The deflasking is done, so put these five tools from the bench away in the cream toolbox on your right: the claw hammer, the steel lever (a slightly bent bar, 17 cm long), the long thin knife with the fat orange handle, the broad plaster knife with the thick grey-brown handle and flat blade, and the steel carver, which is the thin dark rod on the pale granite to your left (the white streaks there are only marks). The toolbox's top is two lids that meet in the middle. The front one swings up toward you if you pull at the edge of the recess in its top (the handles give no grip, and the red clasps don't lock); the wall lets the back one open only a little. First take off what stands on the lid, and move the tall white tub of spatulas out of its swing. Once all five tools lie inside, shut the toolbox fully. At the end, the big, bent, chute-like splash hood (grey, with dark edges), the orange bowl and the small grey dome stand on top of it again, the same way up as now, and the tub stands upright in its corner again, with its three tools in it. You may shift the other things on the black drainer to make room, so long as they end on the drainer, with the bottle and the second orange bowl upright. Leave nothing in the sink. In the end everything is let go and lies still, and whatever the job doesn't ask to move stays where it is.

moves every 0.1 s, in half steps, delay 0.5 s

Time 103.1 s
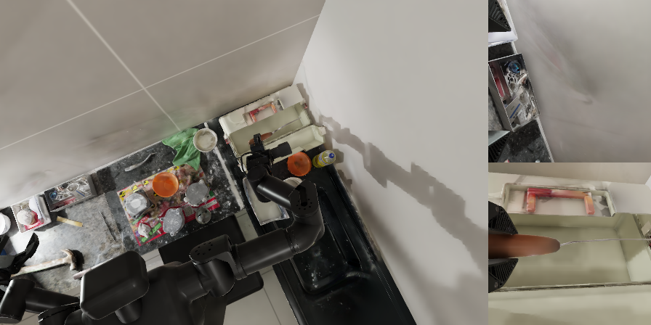C582 R517838329503582557536553423027e547725242 L287802230496558581600500505104e363796152

R490544520
R491542522
R491550527
R488552523
R492542520
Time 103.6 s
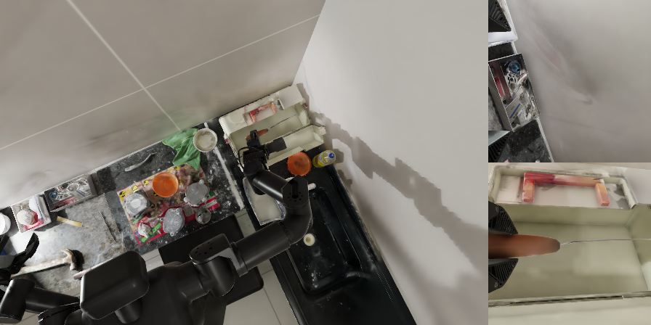C582 R513851336502582557536552423027e542739247 L287802230496558581600500505104e363796152

R497526514e483536495
R496522509e486534492
R501528503
R499528502
R500520504
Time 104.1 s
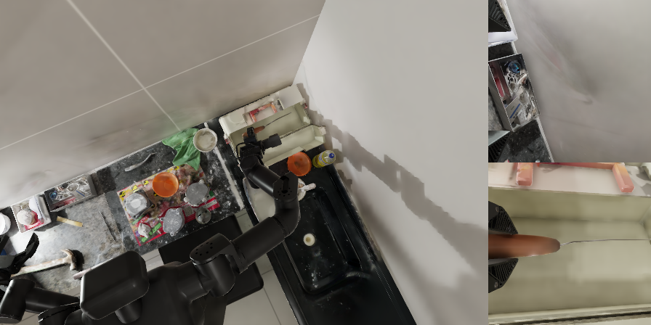C582 R510863342502582557536552423027e535750250 L287802230496558581600500505104e363796152

R500514506
R498514506
R497514507
R497514507e487522495
R498508504e494516493
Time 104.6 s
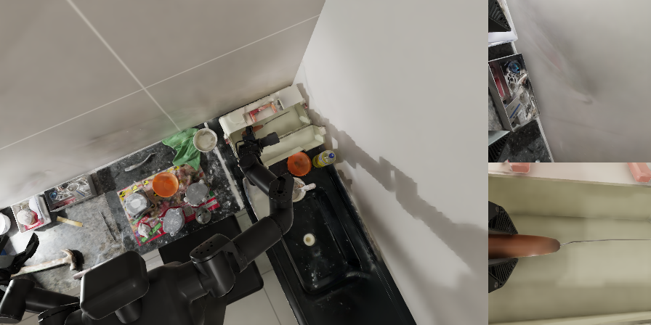C582 R509868345502582557536552423027e531757250 L287802230496558581600500505104e363796152

R503508493
R505506493
R504504495
R504504495
R504504495
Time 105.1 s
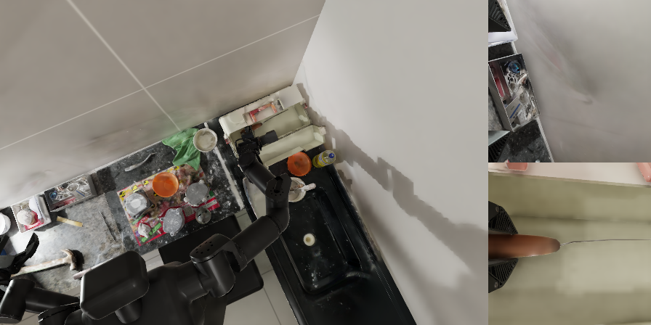C582 R508870348502582557536553423027e528760251 L287802230496558581600500505104e363796152

R503504497
hold
hold
hold
hold
R498500499499500502514
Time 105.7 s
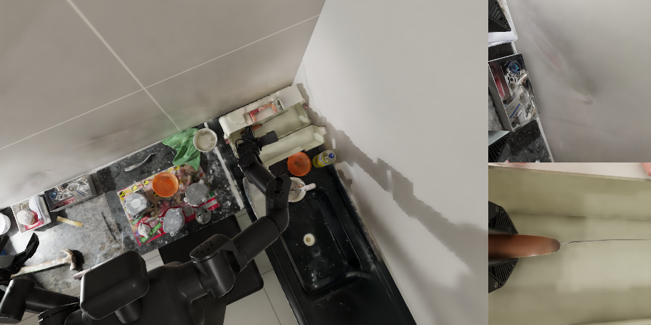C582 R508871347503582557536552423027e528761250 L287802230496558581600500505104e363796152

R500500500500500500513
R502498501500500500512
R502500501500500500505
hold
hold
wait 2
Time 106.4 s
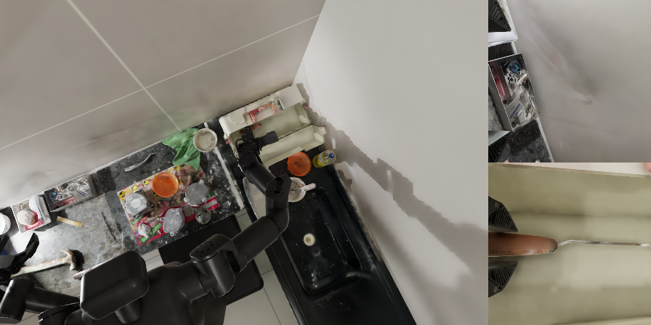C582 R508871347502583556535552422036e528761250 L287802230496558581600500505104e363796152

R504474484
R510448470
R517422453
R518410440
R519402437
R518398438
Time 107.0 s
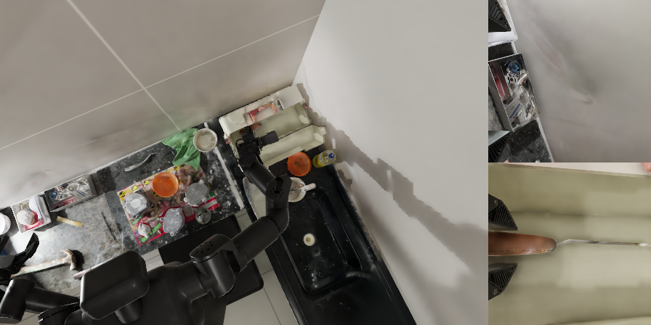C582 R508870347502583556535552422039e529759250 L287802230496558581600500505104e363796152

R518400440
R518400440
R509416452
R498432462
R464446477497498503500
